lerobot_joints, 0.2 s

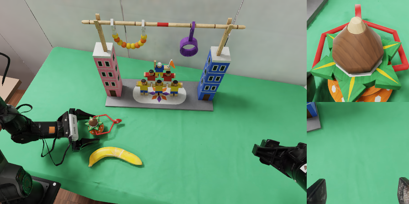R joints -6 43 -43 0 54 0, 215 -329 255, 62 -5 -78, -10 -99 -2, 67. L joints 26 124 -21 82 -61 10, 252 213 24, 42 -75 -51, -88 -48 -1, 91. Camera 10 -66 724, 49 11 -86, 21 -98 0
{"right_j1.pos": -5.7, "right_j2.pos": 42.8, "right_j3.pos": -42.8, "right_j4.pos": 0.2, "right_j5.pos": 54.3, "right_j6.pos": -0.2, "right_grip.pos": 67, "left_j1.pos": 25.8, "left_j2.pos": 123.7, "left_j3.pos": -20.8, "left_j4.pos": 81.8, "left_j5.pos": -61.1, "left_j6.pos": 10.3, "left_grip.pos": 91}

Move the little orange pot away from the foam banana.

{"right_j1.pos": -5.7, "right_j2.pos": 42.8, "right_j3.pos": -42.8, "right_j4.pos": 0.2, "right_j5.pos": 54.3, "right_j6.pos": -0.2, "right_grip.pos": 68, "left_j1.pos": 24.6, "left_j2.pos": 124.7, "left_j3.pos": -20.9, "left_j4.pos": 79.6, "left_j5.pos": -61.5, "left_j6.pos": 11.4, "left_grip.pos": 91}
